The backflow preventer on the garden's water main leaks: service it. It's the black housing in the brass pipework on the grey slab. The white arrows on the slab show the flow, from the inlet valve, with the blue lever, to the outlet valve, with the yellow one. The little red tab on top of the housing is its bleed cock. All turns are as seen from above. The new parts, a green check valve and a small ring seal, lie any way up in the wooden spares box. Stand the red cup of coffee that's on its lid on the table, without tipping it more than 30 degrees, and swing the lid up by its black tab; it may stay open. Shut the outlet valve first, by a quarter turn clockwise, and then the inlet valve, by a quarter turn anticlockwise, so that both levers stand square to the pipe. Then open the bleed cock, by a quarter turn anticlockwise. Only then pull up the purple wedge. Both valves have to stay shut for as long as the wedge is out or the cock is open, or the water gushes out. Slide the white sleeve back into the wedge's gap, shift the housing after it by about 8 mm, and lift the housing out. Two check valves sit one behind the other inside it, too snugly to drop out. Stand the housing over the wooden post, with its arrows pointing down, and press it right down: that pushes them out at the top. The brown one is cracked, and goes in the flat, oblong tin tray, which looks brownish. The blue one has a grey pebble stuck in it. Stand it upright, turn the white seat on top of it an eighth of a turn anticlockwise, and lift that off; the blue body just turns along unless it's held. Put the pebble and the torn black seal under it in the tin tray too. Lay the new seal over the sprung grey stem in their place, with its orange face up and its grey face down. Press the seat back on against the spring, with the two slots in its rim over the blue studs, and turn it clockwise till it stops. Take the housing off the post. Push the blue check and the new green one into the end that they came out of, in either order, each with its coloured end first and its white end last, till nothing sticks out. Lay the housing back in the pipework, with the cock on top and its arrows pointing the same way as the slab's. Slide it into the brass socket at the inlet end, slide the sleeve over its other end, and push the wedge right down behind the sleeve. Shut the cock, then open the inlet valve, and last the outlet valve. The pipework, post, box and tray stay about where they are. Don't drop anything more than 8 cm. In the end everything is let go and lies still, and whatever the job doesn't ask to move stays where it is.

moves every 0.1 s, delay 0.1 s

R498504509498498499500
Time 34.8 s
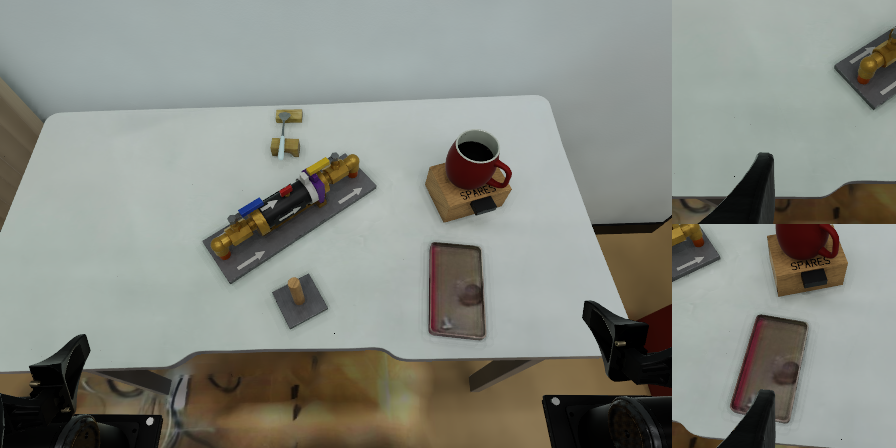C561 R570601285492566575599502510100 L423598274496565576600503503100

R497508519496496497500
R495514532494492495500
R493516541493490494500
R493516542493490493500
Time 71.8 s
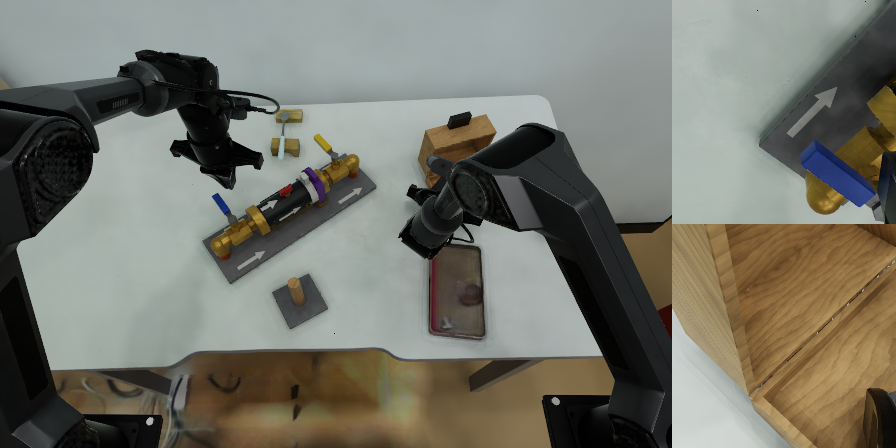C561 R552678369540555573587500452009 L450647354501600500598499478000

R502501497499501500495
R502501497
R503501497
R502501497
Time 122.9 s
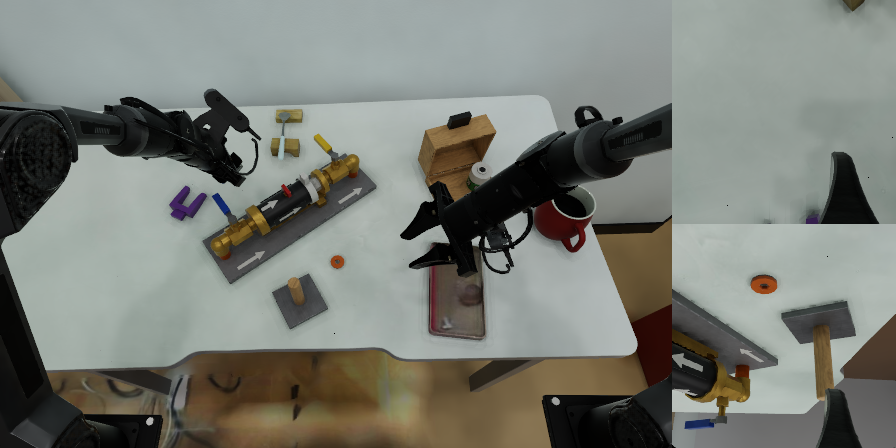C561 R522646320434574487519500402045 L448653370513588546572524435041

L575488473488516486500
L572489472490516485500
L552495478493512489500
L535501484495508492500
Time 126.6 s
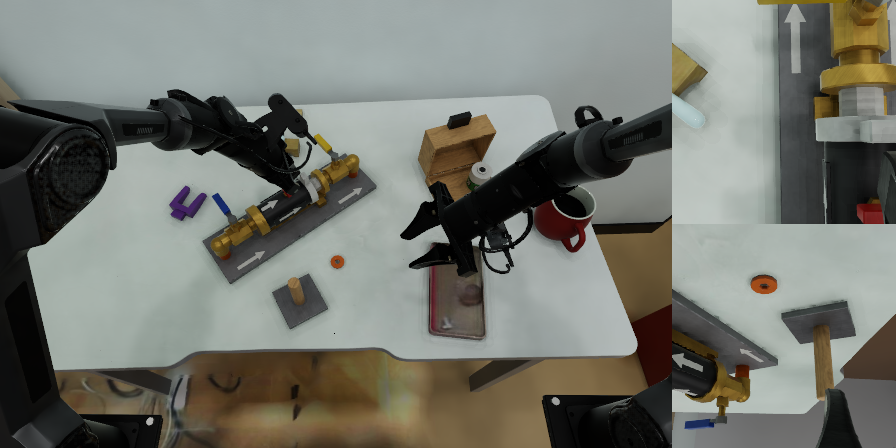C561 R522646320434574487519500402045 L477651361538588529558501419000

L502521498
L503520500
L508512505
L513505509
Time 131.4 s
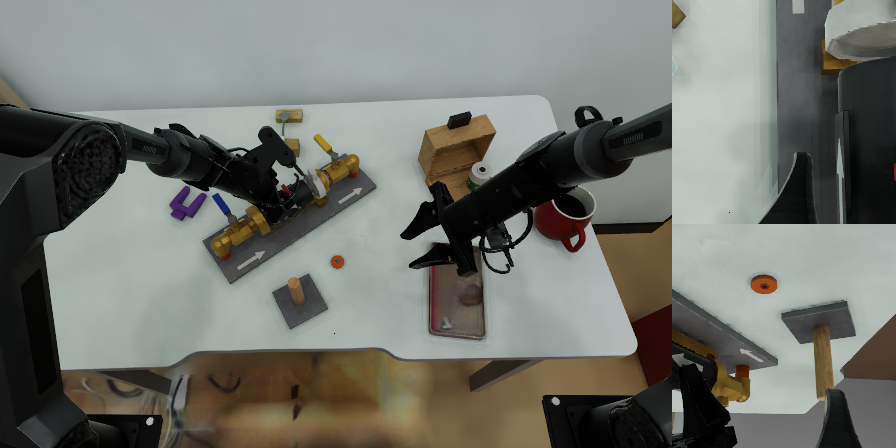C561 R522646320434574487519500402045 L471665357539587530559501419070

L501509499
L501505500
L501504500
L501504499
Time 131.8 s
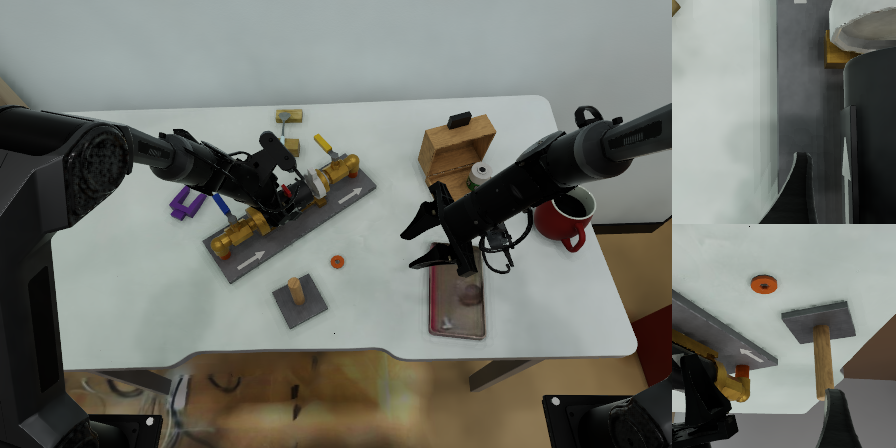C561 R522646320434574487519500402045 L471667357539587530559501419070

L501504500
L501504499
L501504499
L501504499
L501504499
L501504499
L501503500
hold
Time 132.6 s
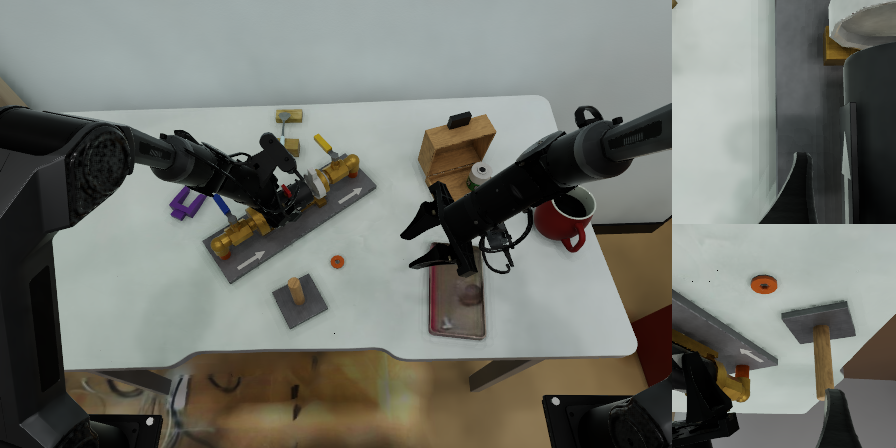C561 R522646320434574487519500402045 L471668357539587529559501419070

hold
hold
hold
hold
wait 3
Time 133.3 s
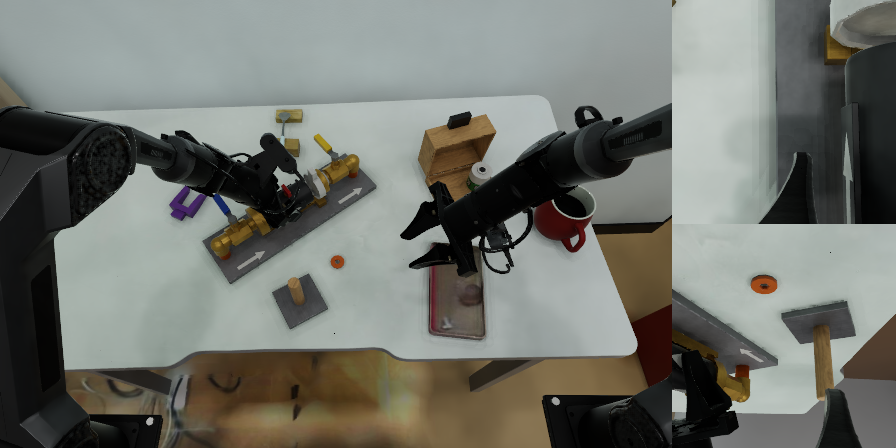C561 R522646320434574487519500402045 L471669357539587529559501419070

hold
L500500499500501500460
L500500499499501500460
L500500499499501500460
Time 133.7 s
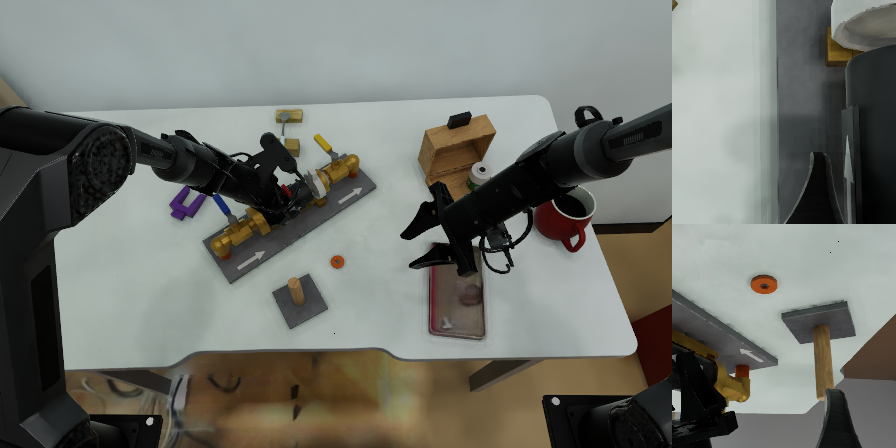C561 R522646320434574487519500402045 L471668357539587529559501419054

L499500501500500501460
L499500501500499501460
L499500502501499500460
L503500504
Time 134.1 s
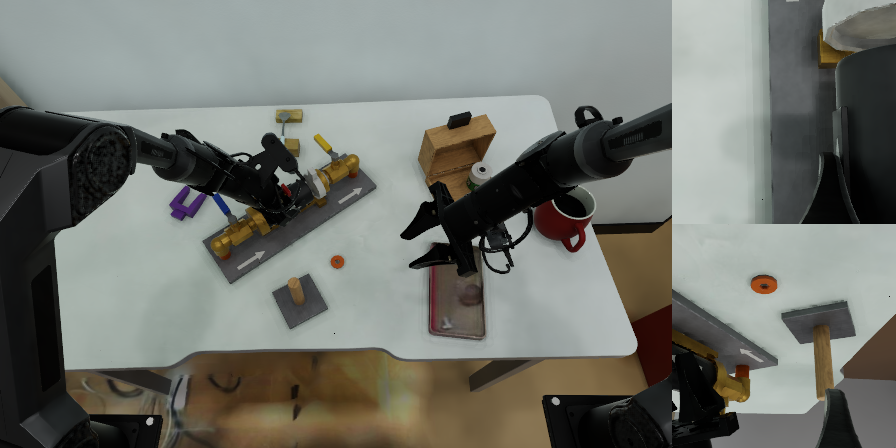C561 R522646320434574487519500402045 L471668357540587528558500418050

L507500507
L508499507
L508498507
L503493503
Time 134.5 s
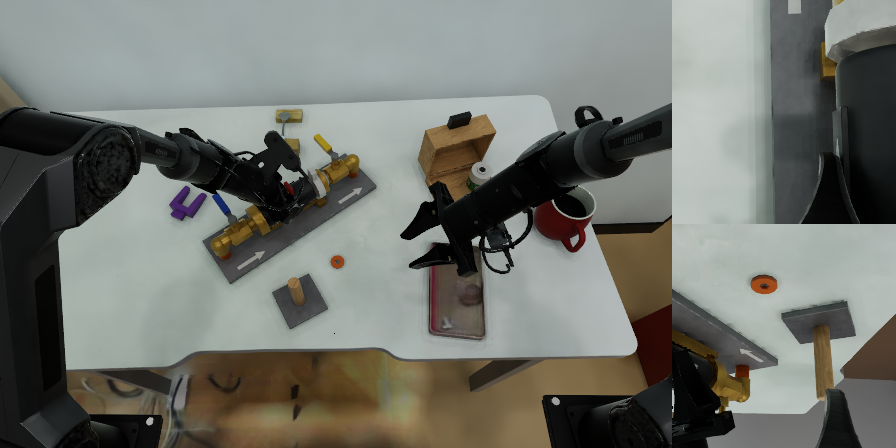C561 R522646320434574487519500402045 L473668358540587528558500419050

L500487501
L499479500
L499470500
L500460501
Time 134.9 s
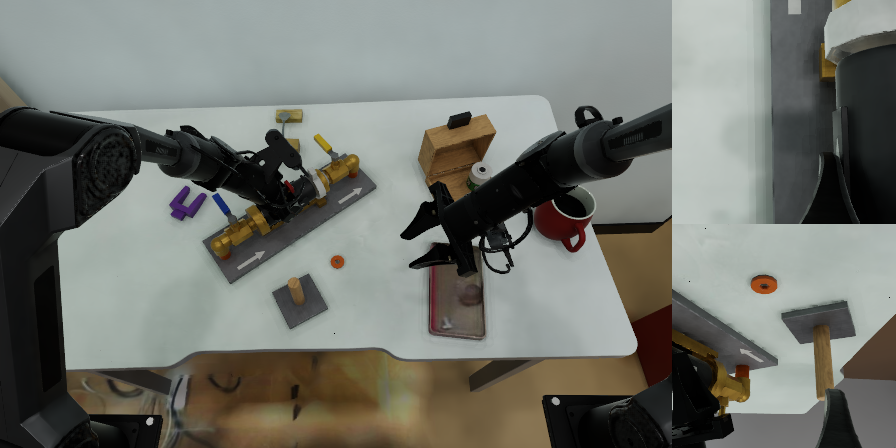C561 R522646320434574487519500402045 L473667358539588528558500419050

L500455500
L501450498499497499490
L500446495497495498490
L501456488488486496490
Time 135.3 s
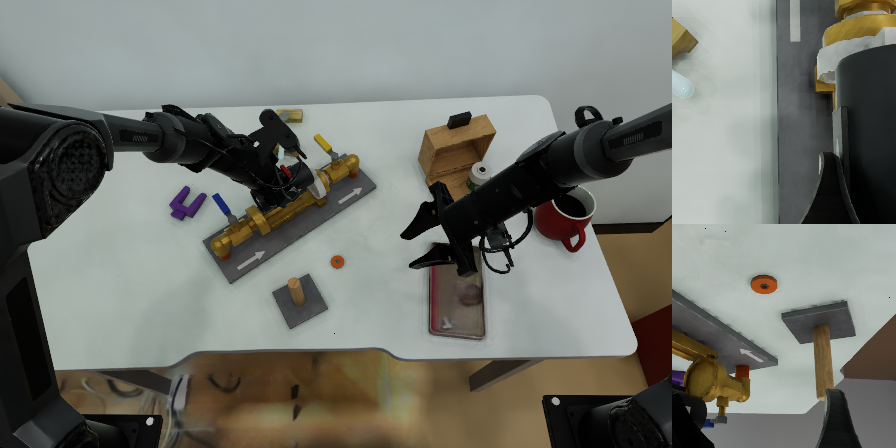C561 R522646320434574487519500402045 L473654358539588528559499419050

L504467482480480493490
L505478477473473491490
L506483474470470490490
L506484473469468490490
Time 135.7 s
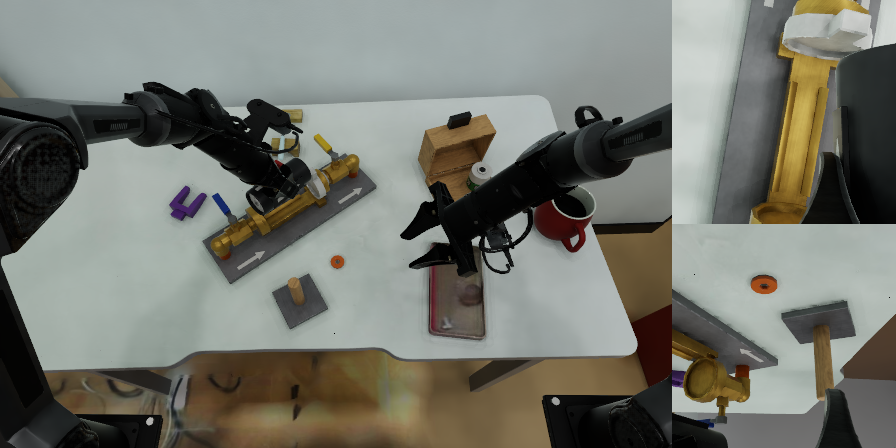C561 R522646320434574487519500402045 L473647351539591514574478437050

L505484475469467490490
L505484475469466489490
L506483476468465488490
L508483475468465488490
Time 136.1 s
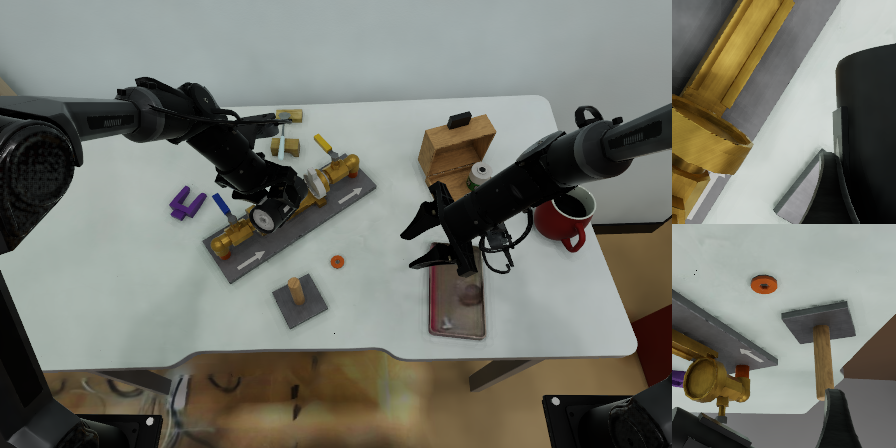C561 R522646320434574487519500402045 L474645342544590497587456479050

L508485471467466488490
L508486469466466488490
L508486469465466488490
L508485470465466488490
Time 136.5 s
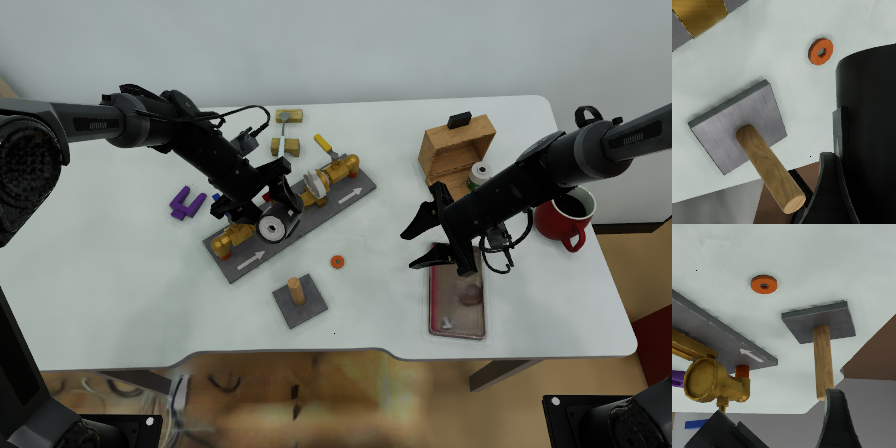C561 R522646320434574487519500402045 L475643334556581485581449529050

L508485470466466488490
L508485470466466487490
L509485471466466487490
L509484472466466487490
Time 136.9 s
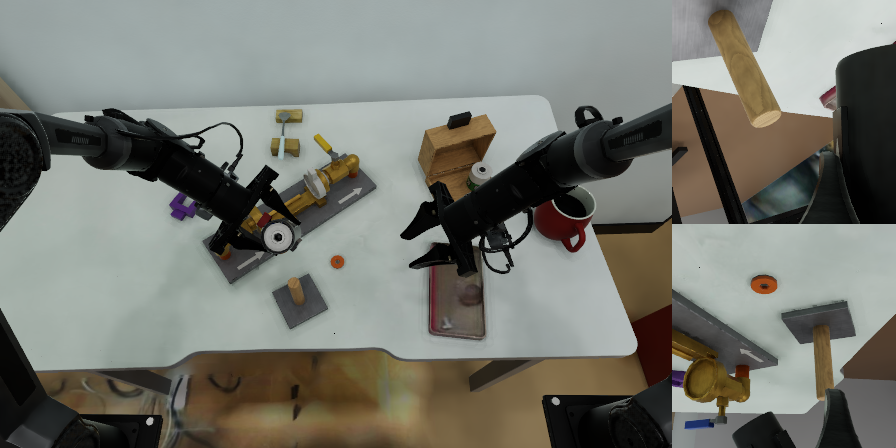C561 R522646320434574487519500402045 L476642325570569482557461572050

L509484472466466487490
L508487475468469487490
L507490478471472488490
L506495486481481491490
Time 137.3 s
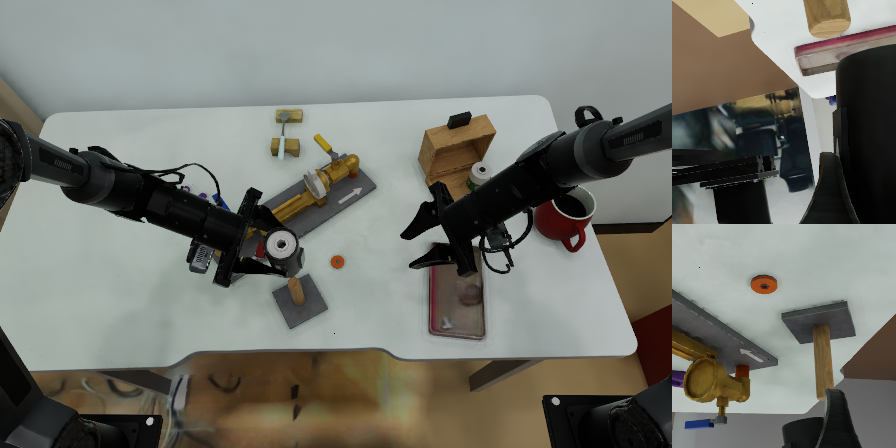C561 R522646320434574487519500402045 L477640316582556487523488596050

L505500492489488493490
L505499497494494495490
L504497498497497495490
L503494497498498496490
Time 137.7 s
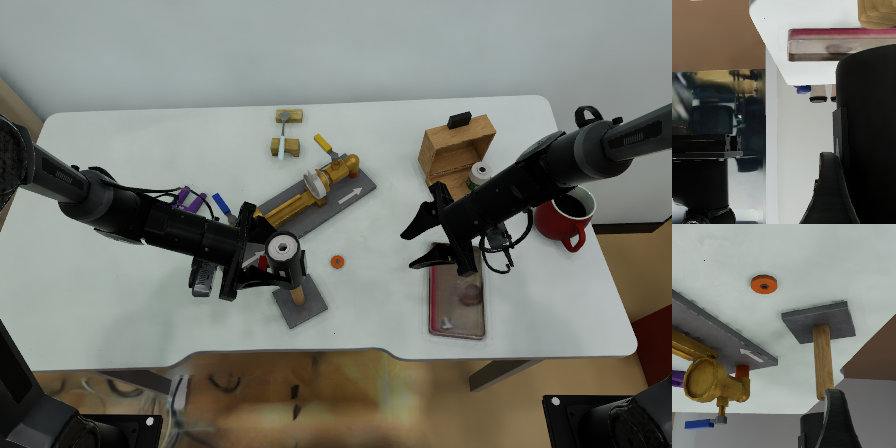C561 R522646320434574487519500402045 L478642314585552492510499599050

L503493497499499496490
L503493497499499496490
L503493497499499496490
L503493497498499496490
